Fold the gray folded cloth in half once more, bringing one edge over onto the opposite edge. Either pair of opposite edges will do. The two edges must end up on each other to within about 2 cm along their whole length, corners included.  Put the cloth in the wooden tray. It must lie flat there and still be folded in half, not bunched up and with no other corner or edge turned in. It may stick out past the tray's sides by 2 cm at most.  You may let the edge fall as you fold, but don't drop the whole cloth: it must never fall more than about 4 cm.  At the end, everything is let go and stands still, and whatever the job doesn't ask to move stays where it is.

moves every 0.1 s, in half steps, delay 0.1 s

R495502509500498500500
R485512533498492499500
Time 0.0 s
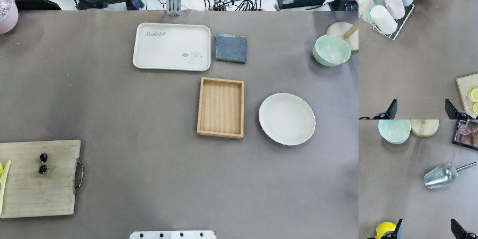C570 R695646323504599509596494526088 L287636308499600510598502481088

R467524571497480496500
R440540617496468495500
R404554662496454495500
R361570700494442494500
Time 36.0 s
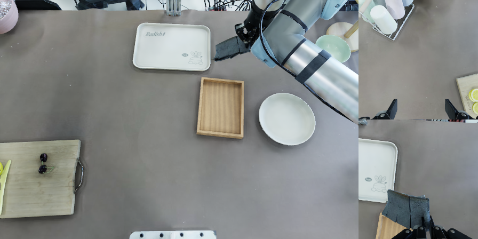C570 R560664375500600500599500515009 L287636308499600510598502481088

R459516415498406499491
R459516410498400499491
R460514406500396500491
R461512404500396500491
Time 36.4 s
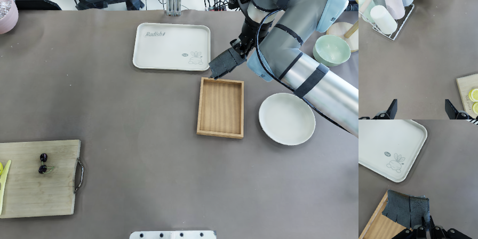C570 R555665366500600500585500552009 L287636308499600510598502481088

R463510403500396500491
R465508404500398500491
R468506408498402499491
R470504412498408499491
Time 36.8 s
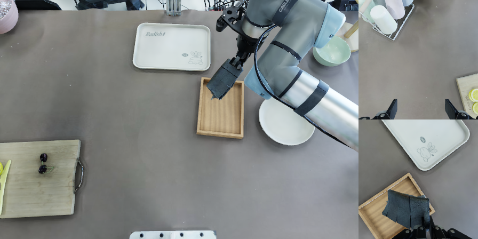C570 R550666355500600500556500583009 L287636308499600510598502481088

R474504418498414499491
R479502425500424500491
R482502436500434500491
R487502448500448500491
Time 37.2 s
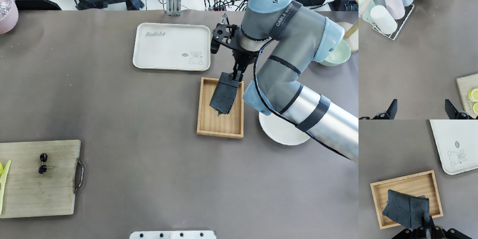C570 R547666346500600500524500597009 L287636308499600510598502481088

R491504461500462500491
R494504472500476500491
R498504483500486500491
R499504488498492499491
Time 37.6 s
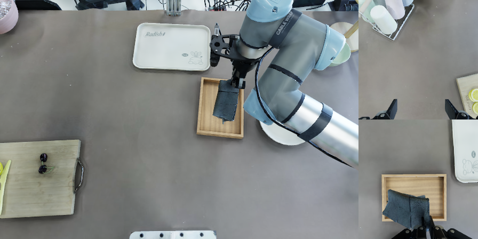C570 R546665342500600500509500600009 L287636308499600510598502481088

R499504493
R501506494
R500506496
R499504497
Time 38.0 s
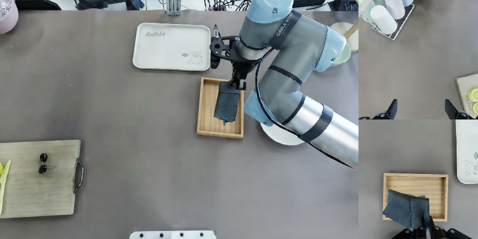C570 R546666341500600500507500600009 L287636308499600510598502481088

R499504497
R499504497
R499504497
R499504497
R499504497
R499504497
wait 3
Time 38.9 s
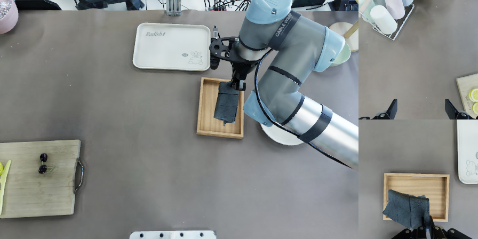C570 R546666341500600500507500600009 L287636308499600510598502481088

hold
R499514506
R499554520
R497604535
R500648547
R504668548
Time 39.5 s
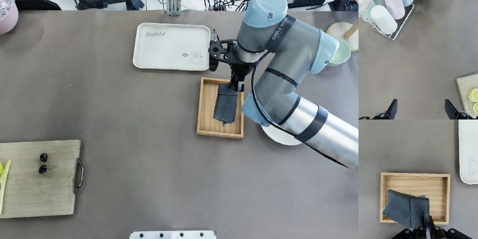C570 R546674343501600499507501600009 L287636308499600510598502481088

R506650540
R506608528
R503566515
R502534510
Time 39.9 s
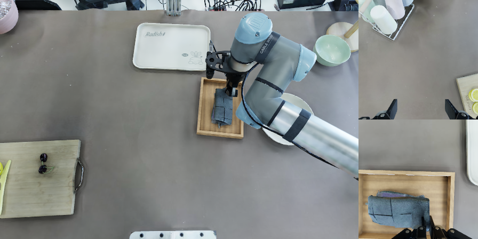C570 R547691347501600499507501600009 L287636308499600510598502481088

R500516504
R498506504
hold
hold
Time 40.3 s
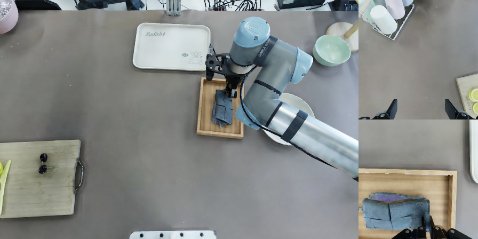C570 R547693348501600499507501600009 L287636308499600510598502481088

hold
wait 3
R499500502502500501527
R500500500502500501527
R500500500500500500527
